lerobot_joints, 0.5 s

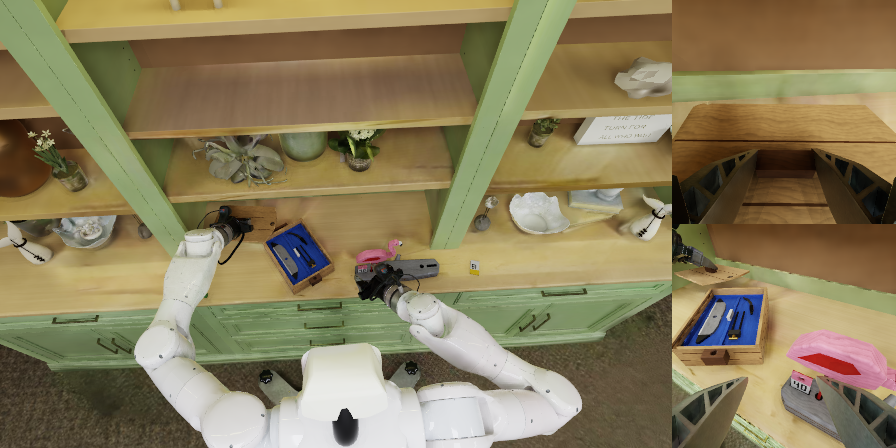R joints -86 -27 65 -136 74 37 -29, 445 -100 145, 73 39 -56, 47 -88 -1, 61. L joints 25 -42 -17 -57 -79 31 -6, 710 310 94, 74 -21 -64, -19 -98 10, 44. Camera -85 4 1265, 54 -2 -84, -7 -100 -2
{"right_j1.pos": -85.7, "right_j2.pos": -27.4, "right_j3.pos": 64.9, "right_j4.pos": -135.9, "right_j5.pos": 74.3, "right_j6.pos": 37.3, "right_j7.pos": -28.9, "right_grip.pos": 71, "left_j1.pos": 24.6, "left_j2.pos": -42.5, "left_j3.pos": -17.5, "left_j4.pos": -57.0, "left_j5.pos": -79.1, "left_j6.pos": 31.0, "left_j7.pos": -5.5, "left_grip.pos": 51}

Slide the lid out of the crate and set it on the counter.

{"right_j1.pos": -85.1, "right_j2.pos": -26.9, "right_j3.pos": 64.3, "right_j4.pos": -135.9, "right_j5.pos": 74.5, "right_j6.pos": 36.9, "right_j7.pos": -29.0, "right_grip.pos": 72, "left_j1.pos": 23.8, "left_j2.pos": -53.0, "left_j3.pos": -16.9, "left_j4.pos": -40.0, "left_j5.pos": -77.1, "left_j6.pos": 26.1, "left_j7.pos": -4.0, "left_grip.pos": 0}
